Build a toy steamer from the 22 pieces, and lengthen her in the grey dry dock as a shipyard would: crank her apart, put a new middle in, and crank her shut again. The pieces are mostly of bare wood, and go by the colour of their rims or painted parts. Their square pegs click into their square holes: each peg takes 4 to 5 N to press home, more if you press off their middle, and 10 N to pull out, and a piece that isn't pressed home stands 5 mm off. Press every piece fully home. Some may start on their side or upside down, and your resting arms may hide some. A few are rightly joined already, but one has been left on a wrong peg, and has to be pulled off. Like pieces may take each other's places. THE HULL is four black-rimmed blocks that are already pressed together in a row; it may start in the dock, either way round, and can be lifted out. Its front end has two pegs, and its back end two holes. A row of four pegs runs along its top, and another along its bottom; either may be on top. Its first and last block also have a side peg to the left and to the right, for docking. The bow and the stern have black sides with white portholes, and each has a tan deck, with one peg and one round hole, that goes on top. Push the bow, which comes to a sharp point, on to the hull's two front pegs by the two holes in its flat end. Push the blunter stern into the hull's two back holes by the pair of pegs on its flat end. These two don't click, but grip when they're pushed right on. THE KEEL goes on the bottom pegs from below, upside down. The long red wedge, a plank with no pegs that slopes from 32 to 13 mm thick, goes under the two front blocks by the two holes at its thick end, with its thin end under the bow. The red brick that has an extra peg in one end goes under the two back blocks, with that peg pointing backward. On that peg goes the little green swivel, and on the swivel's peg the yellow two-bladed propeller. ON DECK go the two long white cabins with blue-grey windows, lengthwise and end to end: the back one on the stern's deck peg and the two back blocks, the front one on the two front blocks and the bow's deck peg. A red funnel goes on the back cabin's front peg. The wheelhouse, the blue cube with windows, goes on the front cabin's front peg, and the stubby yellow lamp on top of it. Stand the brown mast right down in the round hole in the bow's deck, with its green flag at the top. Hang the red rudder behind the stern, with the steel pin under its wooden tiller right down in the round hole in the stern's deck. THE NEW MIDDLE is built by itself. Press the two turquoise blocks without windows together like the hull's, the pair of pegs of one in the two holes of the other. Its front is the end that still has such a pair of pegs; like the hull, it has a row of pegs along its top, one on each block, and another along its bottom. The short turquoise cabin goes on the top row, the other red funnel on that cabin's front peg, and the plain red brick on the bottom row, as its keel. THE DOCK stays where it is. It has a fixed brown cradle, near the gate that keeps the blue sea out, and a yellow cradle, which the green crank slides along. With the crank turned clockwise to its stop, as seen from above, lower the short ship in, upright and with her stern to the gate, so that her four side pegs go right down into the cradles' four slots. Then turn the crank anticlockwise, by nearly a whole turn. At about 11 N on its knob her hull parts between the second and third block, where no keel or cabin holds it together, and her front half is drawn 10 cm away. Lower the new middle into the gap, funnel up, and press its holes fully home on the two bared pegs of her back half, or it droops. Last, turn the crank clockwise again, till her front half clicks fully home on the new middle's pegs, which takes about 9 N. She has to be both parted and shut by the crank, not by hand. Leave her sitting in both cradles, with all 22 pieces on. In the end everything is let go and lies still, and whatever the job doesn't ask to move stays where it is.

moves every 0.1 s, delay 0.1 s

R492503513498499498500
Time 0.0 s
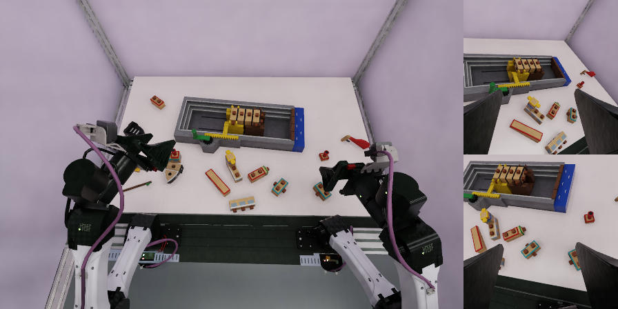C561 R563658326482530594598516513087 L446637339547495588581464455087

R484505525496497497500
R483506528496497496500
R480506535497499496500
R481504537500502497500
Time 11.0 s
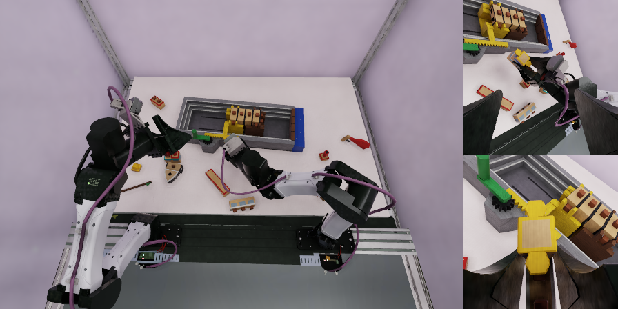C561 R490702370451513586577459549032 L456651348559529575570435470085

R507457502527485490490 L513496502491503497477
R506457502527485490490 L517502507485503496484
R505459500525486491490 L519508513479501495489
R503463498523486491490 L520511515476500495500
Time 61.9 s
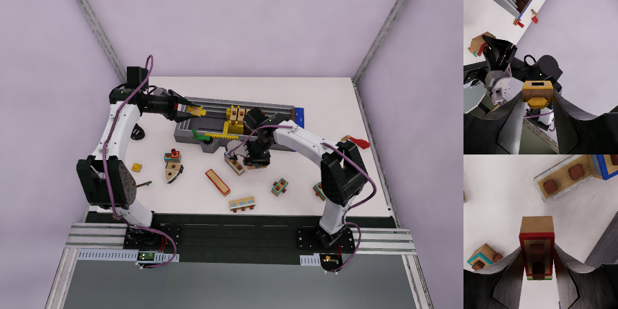C561 R510719356458591497484496599031 L464671383580551531525424560031

R480457526502520528490
R481458526502520528490
R482458526503521528490
R484459524502520528490
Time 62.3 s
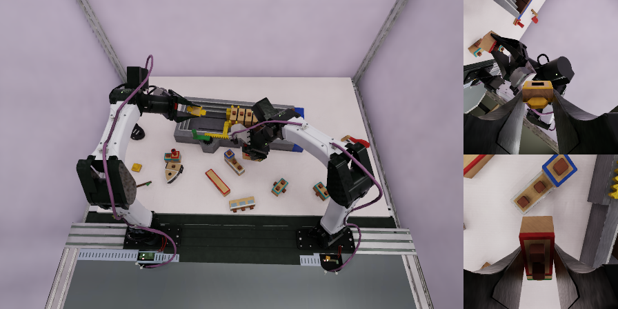C561 R506711363442581507505495600031 L464671383580551531525424560031

R485461524502520527490
R485460525502520527490
R485459526503520527490
R486457526503520528490
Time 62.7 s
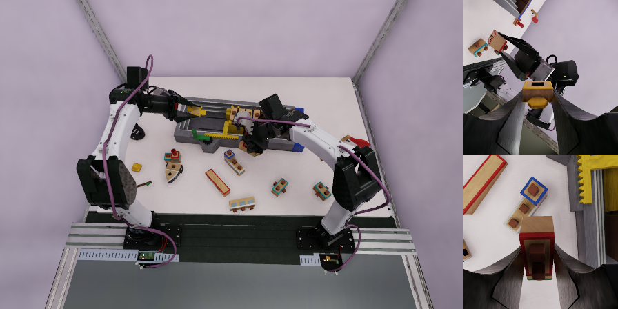C561 R503706368431570518526501597031 L464671383580551531525424560031

R487454527504520528490
R488452528505520528490
R488451529505520528490
R489450529506521528490
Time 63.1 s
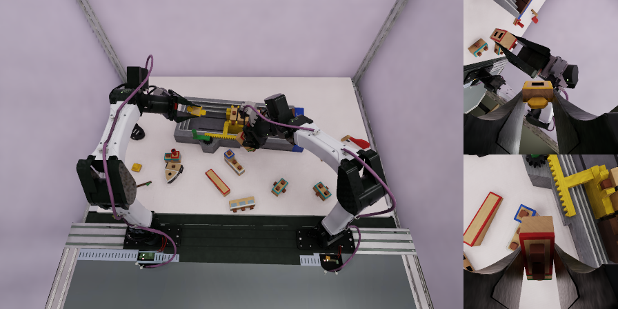C561 R500701374424557531544511589031 L464671383580551531525424560031

R490449530506521528490
R493449531507522527490
R494447532508523527490
R495445532508524526490
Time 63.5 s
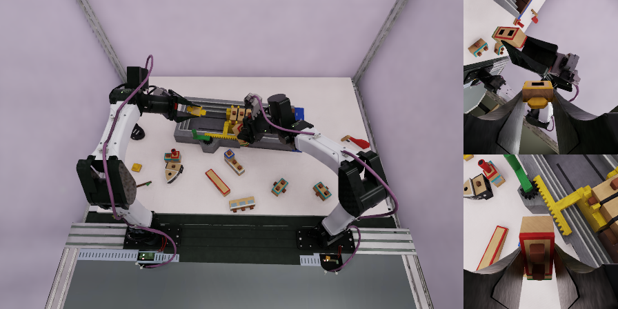C561 R497695380422544544557524579031 L464671383580551531525424560031

R496444531508524526490
R496442531508524527490
R496443528509524527490
R497446527508523526490
